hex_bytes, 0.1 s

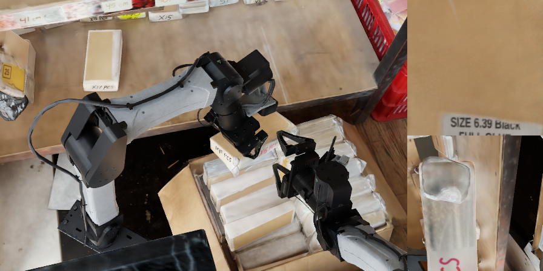R 171 914 411, -43 34 84, 0 93 -38, 98. L 81 895 429, 26 96 -11, 59 -25 -77, 91. Camera 1261, 0 90 44, 100 0 0

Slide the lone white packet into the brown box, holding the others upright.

7F680585D7FD7C780B0008008008008008008004A0
